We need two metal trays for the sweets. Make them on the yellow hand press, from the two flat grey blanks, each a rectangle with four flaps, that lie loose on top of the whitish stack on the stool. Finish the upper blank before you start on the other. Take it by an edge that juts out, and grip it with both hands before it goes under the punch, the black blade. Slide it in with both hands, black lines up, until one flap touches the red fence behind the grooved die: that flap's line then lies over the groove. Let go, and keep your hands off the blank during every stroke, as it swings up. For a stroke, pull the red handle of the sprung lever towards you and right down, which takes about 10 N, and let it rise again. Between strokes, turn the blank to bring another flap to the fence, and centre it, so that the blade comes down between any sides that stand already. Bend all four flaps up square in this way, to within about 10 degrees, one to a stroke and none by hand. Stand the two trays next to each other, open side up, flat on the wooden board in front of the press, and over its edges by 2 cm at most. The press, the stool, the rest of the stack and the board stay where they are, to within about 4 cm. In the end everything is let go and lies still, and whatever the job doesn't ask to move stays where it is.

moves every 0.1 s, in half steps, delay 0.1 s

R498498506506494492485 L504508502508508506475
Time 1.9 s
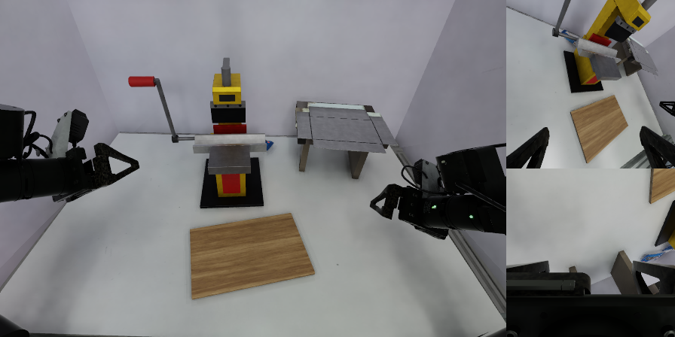C541 R577608342480577561407466514096 L436585339550550571582445482096

R496496509512488486485 L508514506516518509475
R489492521526476468489 L517528511537536520483
R484490532539468453500 L527526520557552526500
R482484544551460439500 L531520524579564533500
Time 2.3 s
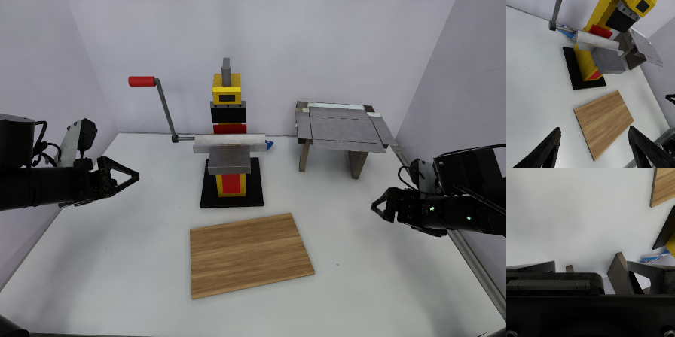C541 R576608342481577561405469509082 L437590339551551569583449477071

R483476556559458431500 L537506526593572536500
R486468566562460424500 L542490524607576540500
R486462570566462419500 L543480522614576539500
R484458571568466415500 L538480518619574541500
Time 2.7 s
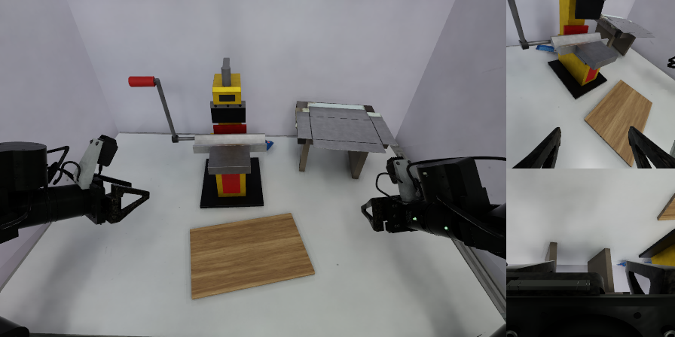C541 R571609345486568572401498483081 L440599342563541566577473442071

R482454570568470414500 L536478513622570540500
R481448572566474413500 L532472507629566538500
R481442572567478411500 L530470501632564537500
R481438572564486409500 L525466497634560536500
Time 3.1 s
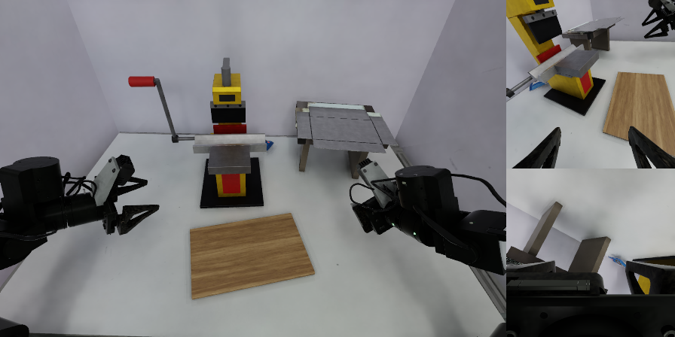C541 R565609352494553585415542468081 L444604346577528557555517418071

R477436571564490408500 L523466497637556535500
R475432572561496406500 L518472492638552533500
R475428572560500408500 L515480489638550533500
R475420570556508411500 L512484488637544531500
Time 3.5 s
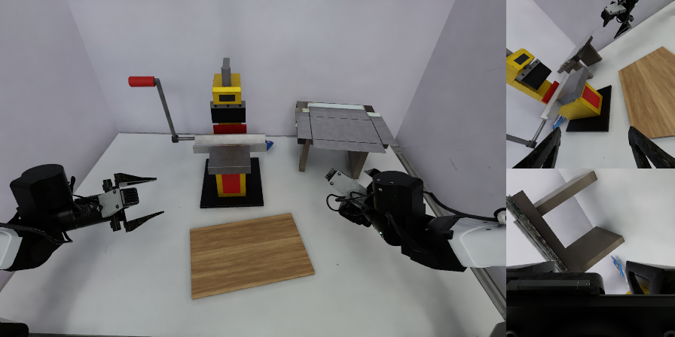C541 R560611361503531595453585474081 L449603348589513544523570432071

R473408571554512416500 L508484486634542527500
R475402561548514436500 L506484485615534521500
R483410547542514450500 L502484486594526517500
R494426526531512472500 L500476489567518510500
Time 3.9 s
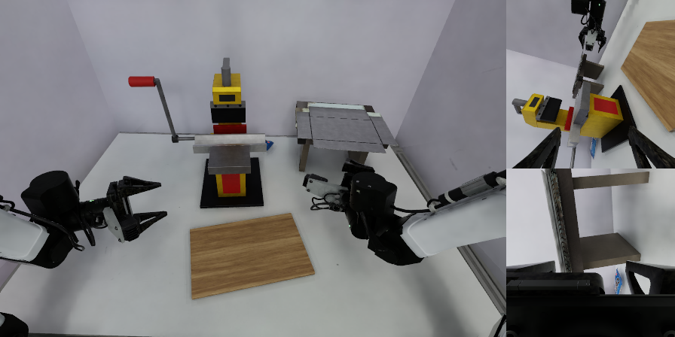C541 R555610371512511599494599490081 L451604346595505532504596472071

R499440513522508488500 L499476493545510506500
R500452504516506498500 L496482498527506503500
R498458504514504504500 L495490502516504502500
R496462505513504505500 L494494504510502502500
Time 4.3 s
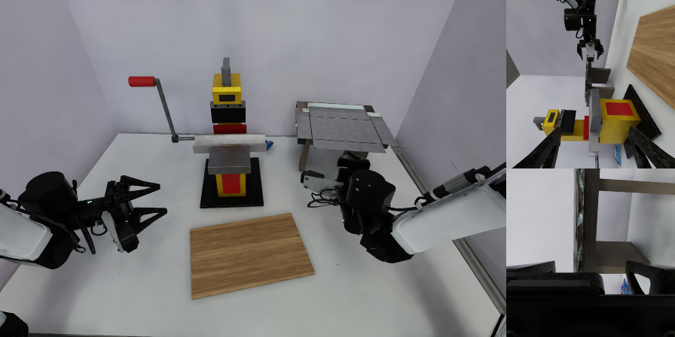C541 R556607373515503599505600496081 L452601344596502527500600493071

R496464505512502507500 L493496506506500500500
R496468505512502507500 L495496507
R497480501508502506500 L498496506
R498490499 L500496504
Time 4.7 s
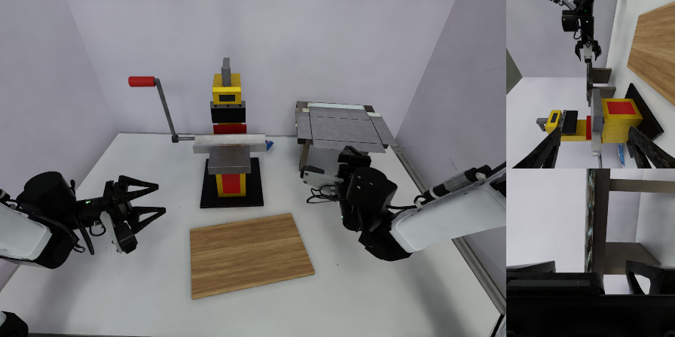C541 R555603374516499599503600501081 L452601344596502527499600496071

L500496504
L500496504
R499506502
R499506502
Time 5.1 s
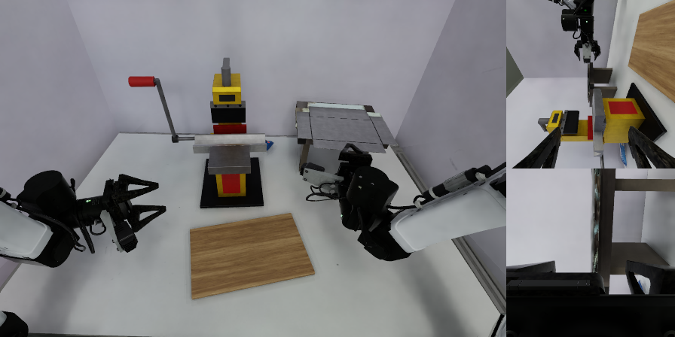C541 R555601373517497599502600503081 L452600344596501526500600497071

R499506502
R500506500
R500508500
R500508500
R500506500
R500504500
hold
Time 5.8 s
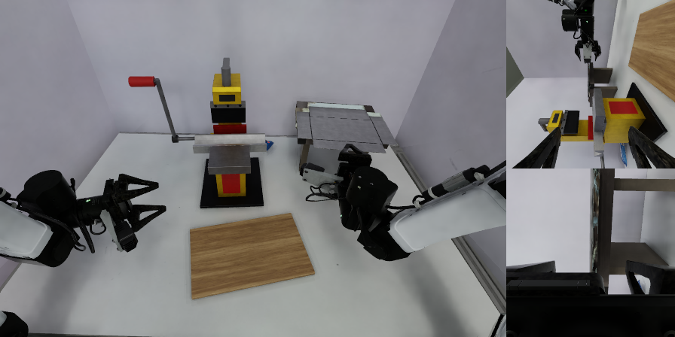C541 R555602374517497599502600503081 L452600344596501526500600497071

hold
R504504512
R505506524
R509506545
R513506562
R514502564
R510498558
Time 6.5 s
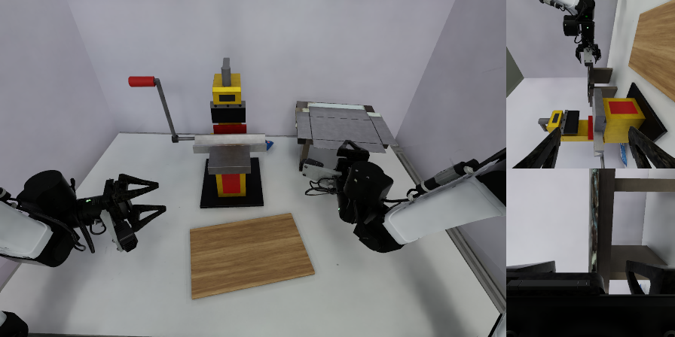C541 R556602378518497598502600503081 L452600344596501526500600497071

R503498540496494498500
R499498528496494498500
R500502515496494498500
R501504509
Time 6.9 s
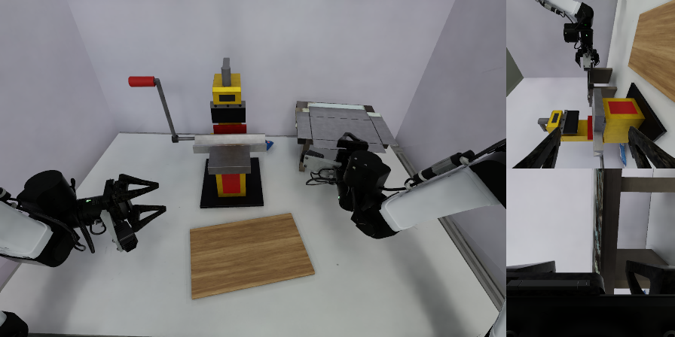C541 R557601386518497598502600503081 L452600344596501526500600497071

R501504507
R502502505
R502502505
R502502505
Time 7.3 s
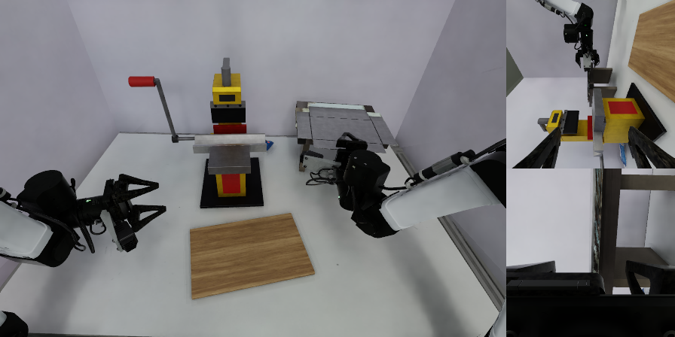C541 R557602386516498599503600502081 L452600344596501526500600497071

R504500506
R503500503
hold
hold
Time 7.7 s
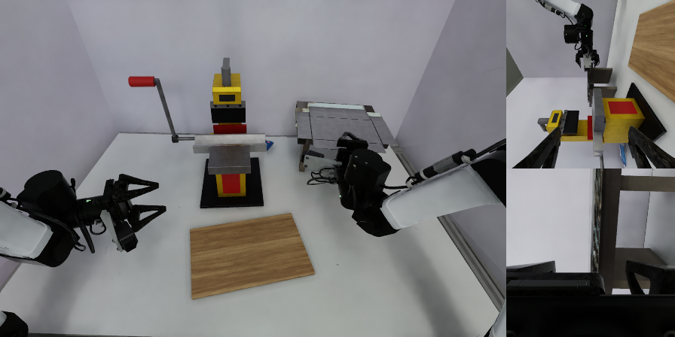C541 R557602386516498599503600501081 L452600344596501526500600497071

hold
R498500499501500503460
R498500499501502503460
R498500499499500502460
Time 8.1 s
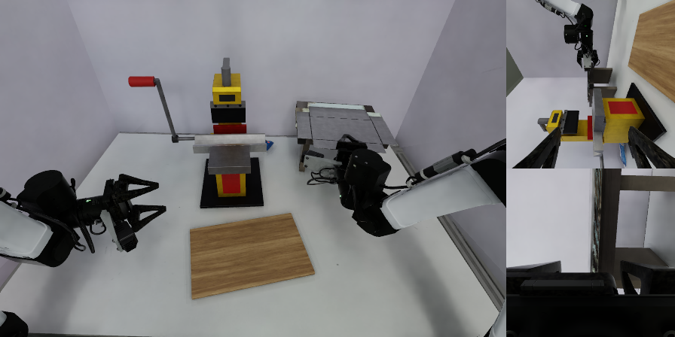C541 R557602386516498599503600501055 L452600344596501526500600497071

R500500500500502500460
R500498500500500500464
R501498498500500500484
hold
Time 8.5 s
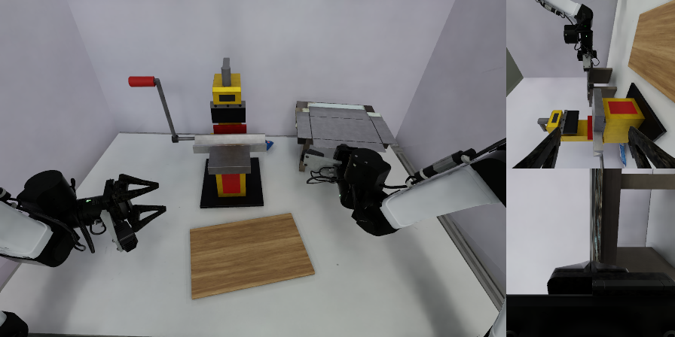C541 R557601387516498599501600502002 L452600344596501526500600497071

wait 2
R501494498501500498500
R501484498
R501462498506500502500
R501440498509500504500
R499422487511494505500
R497404475515486506499
R491398444518468508500
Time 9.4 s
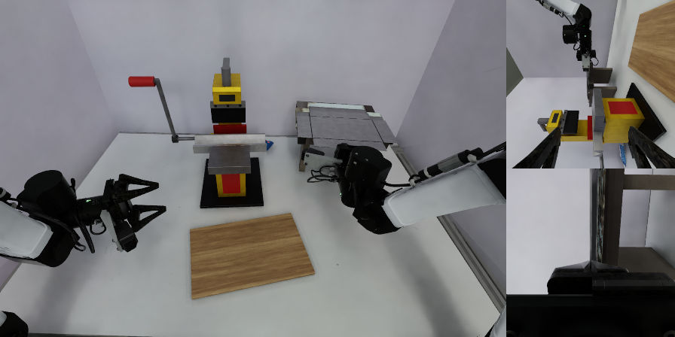C541 R557601387516499599502600501002 L452600344596501526500600497071

R484394418522450509499
R473398392522434509499
R462398383524424510499
R448404379524418510499
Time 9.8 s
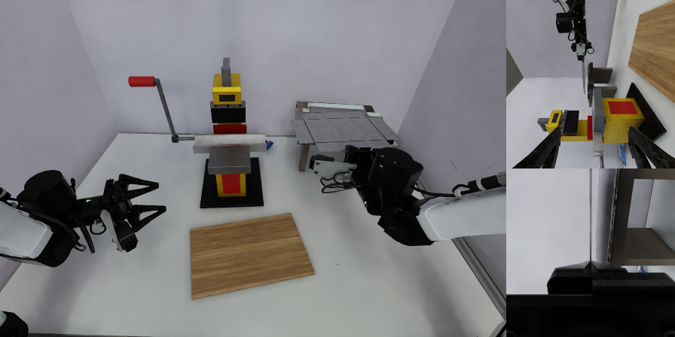C541 R556594374495501600502600499002 L452600344596501526500600497071

R438412377523414507499
R426426381521412507499
R419436382520412504499
R410446393520412504499
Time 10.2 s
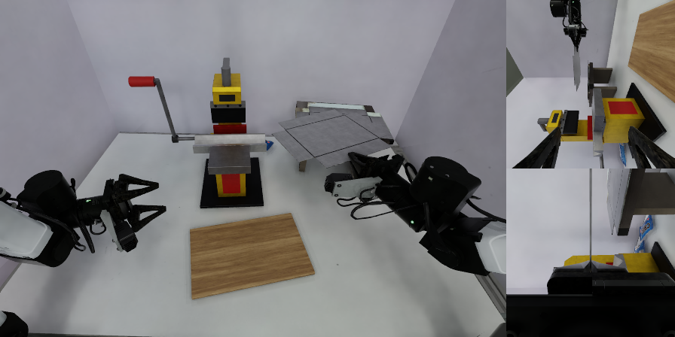C541 R552588358463499593500600501002 L452600344596501526500600497071

R407454401520412504499
R401460416521410507499
R399464426521412507499
R389468450523412507499
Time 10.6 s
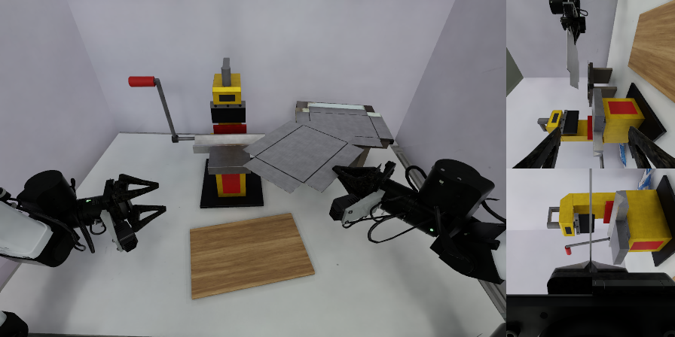C541 R539589343426501567500600498002 L452600344596501526500600497071

R383454469528412511499
R374434495535412519499
R371426509542412524499
R387438516540422523499
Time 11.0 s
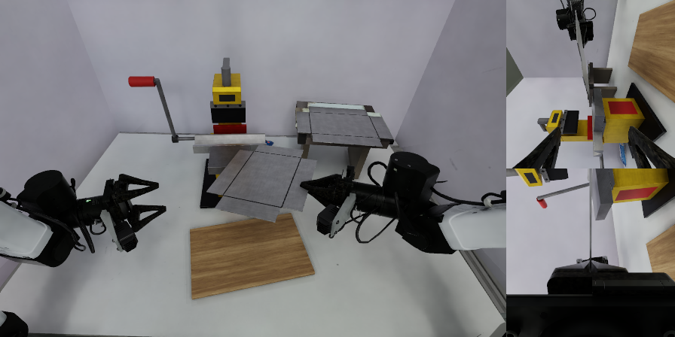C541 R523597343406507535503599489002 L452600344596501526500600497071

R406458517537432520499
R440480503530450517499
R463494500525464513499
R483504495520476510499 L514500504
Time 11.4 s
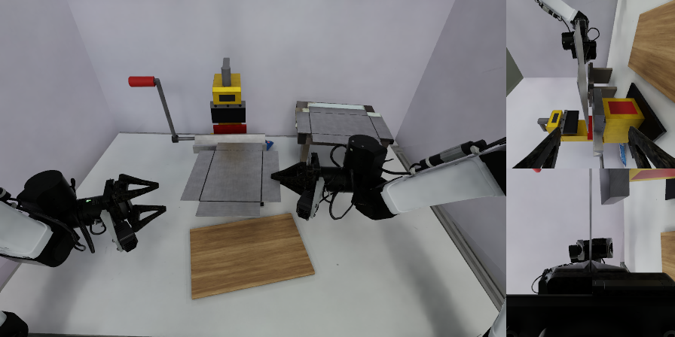C541 R511600350400501508501600493002 L452600344596501526500600497071

R490506498518484510499 L527502507
R495502502516488509499 L554502516
R496504500512492507499 L575506522
R496498498508492506499 L579512528
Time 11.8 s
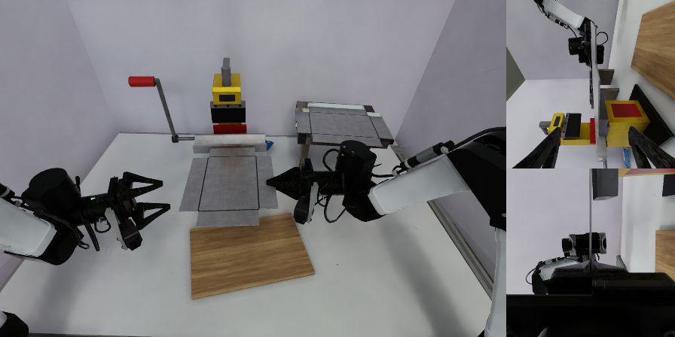C541 R509605350400500502500600496002 L456598345597500524500600499071

R499492497505494504499 L571518534495494502500
R499490497505494504499 L548520531495490502500
R502490496503494503499 L530518527497490503500
R502490496503494503499 L516518518497492503500
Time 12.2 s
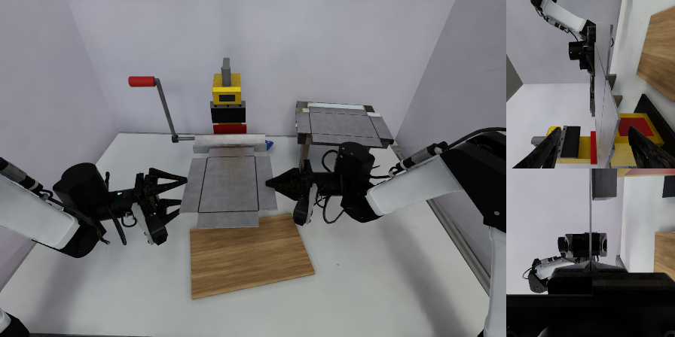C541 R509606351400499502499600498002 L467599347597500523501600498071

R501490498503494503499 L510516513498494504500
R501490498503496503499 L507514509
R501490498 L506516507
R501488498 L507514505
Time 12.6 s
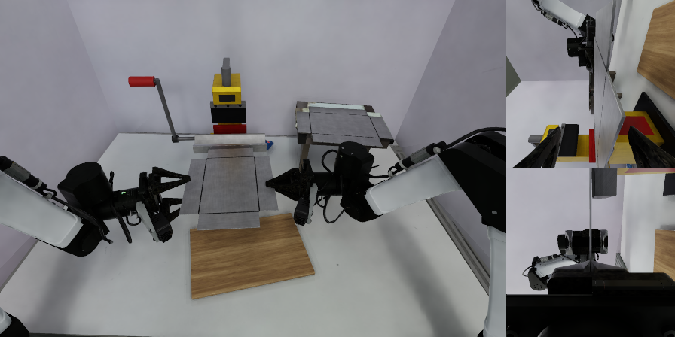C541 R509606350400499500499600497002 L468599349597501525500600497071

R500490500 L506514502
R499490502 L506512502
R499490502 L504508502
R501492503506502502499
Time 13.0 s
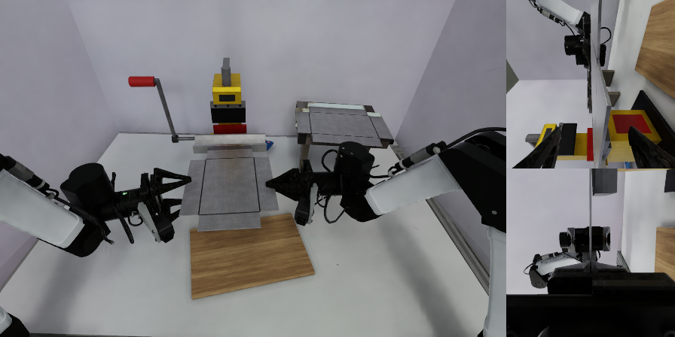C541 R509605350400498499498600496002 L468601350596502526499600497071

R501492503506502502499
R501492503
R501494503
R501496503
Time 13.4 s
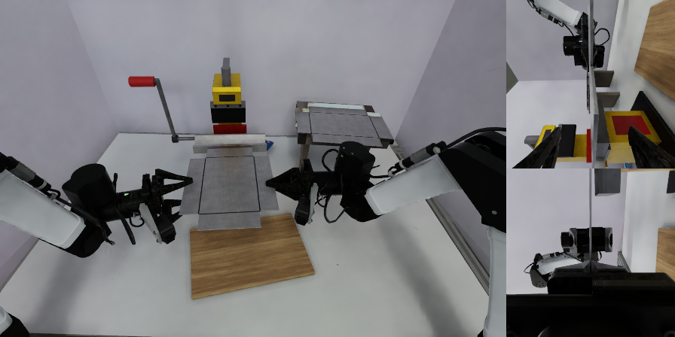C541 R509605350400498499498600498002 L468601349597502526499600497071

hold
hold
hold
L500498500498500499460
L500496500500500500460
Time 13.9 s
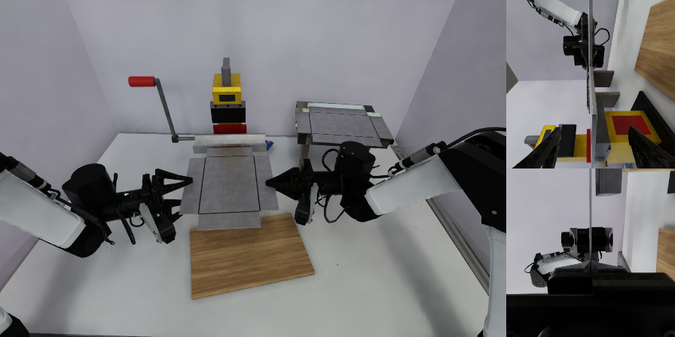C541 R509605350400497499497600498002 L468601349597502526499600497065

L498496499500500500460
L498496499500500500467
L498496499500500500473
L498496499500500500491
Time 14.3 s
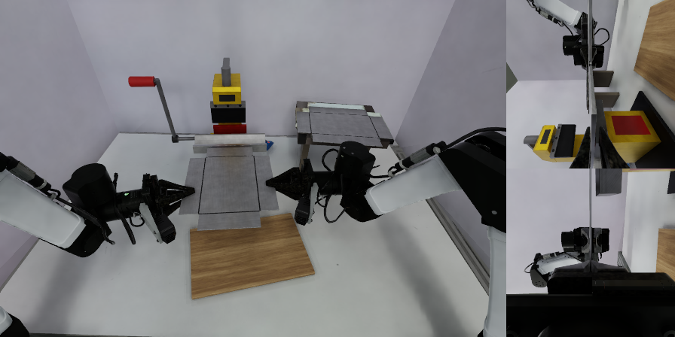C541 R509605350400498499498600498002 L468601350597502526499600497006

R498498510 L497502507
R496500520 L497502518
R492502544 L493506543
R490508567 L488510564
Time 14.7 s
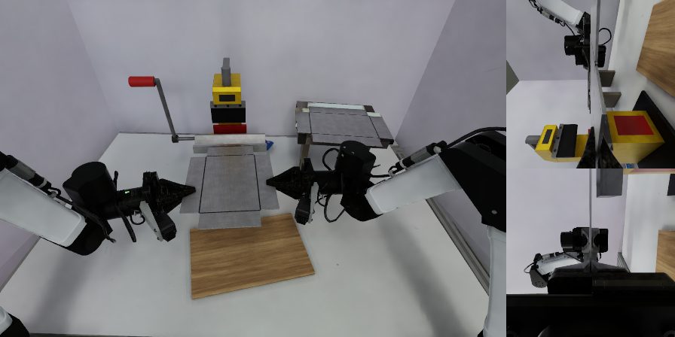C541 R509604351400497499497600499002 L469599351597501526499600498002

R484516584 L486520581
R483518588 L484522584
R484516580 L486520576
R486516570 L488518566
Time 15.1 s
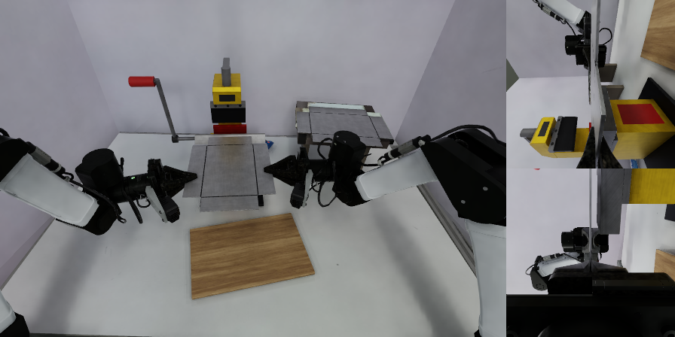C541 R508605363400496499496600501002 L467600363597501526499600500002

R489514552 L490516550494500500499
R489512541494500498499 L493516538494500500499
R490512528494500498500 L494514526494500500499
R492510520494500498499 L492512518493500501499
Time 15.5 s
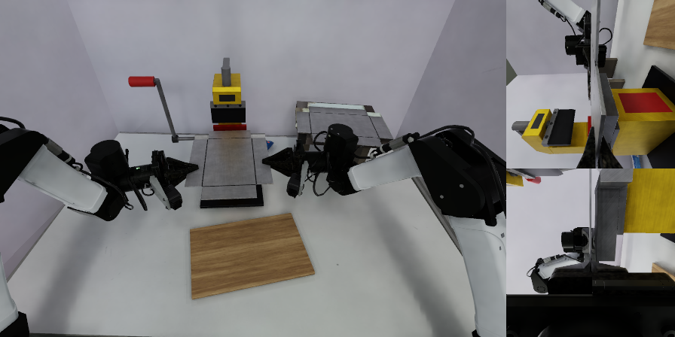C541 R507606371400496499496600501002 L467601371597501526499600500002

R492508514494500498499 L494512510493500501499
R492510508494500498500 L495512507493500501499
R492510508494500498500 L494514504493500501499
R492510508494500498500 L494514504493500501499
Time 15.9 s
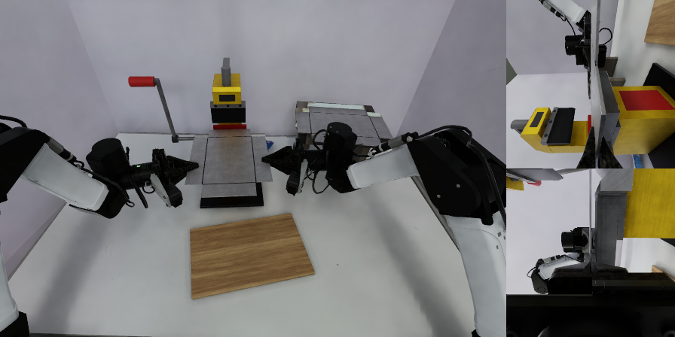C541 R507606373400496499496600501002 L466601372597501526499600500002

R492510508494500498499 L494514504493500501499
R492510508494500498500 L494514504493500501499
R492510508494502498499 L496512505493500501499
R494508508494502498499 L496512505494500500499
R494510508494504498499 L497512503494500500499
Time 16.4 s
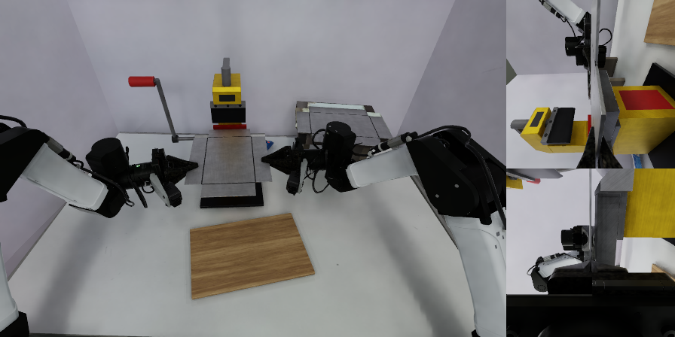C541 R507606373400497497497600501002 L466601372597501526499600500002

R496510509494504498499 L498512504494500500499
R496508509494504498499 L499510502494498500499
R498508510494506498500 L499510502493498501499
R498508510494506498500 L499508502493498501499
